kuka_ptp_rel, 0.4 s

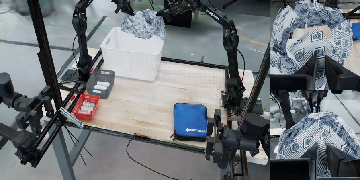R joints -26 111 131 -46 -22 -11, 185 39 416, 5 91 -41, 100 -5 2, 10. L joints 58 88 120 -87 42 43, 181 189 405, -4 -78 -62, -100 3 2, 10. Camera -1148 -154 976, 75 18 -64, 24 -97 1

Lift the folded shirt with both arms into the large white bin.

R: PTP_REL {A1 0.34, A2 2.56, A3 -0.07, A4 2.85, A5 0.25, A6 0.19}
R: GRIP(0.0)
L: PTP_REL {A1 4.19, A2 -2.54, A3 -5.72, A4 -0.17, A5 2.18, A6 4.85}
L: GRIP(0.0)
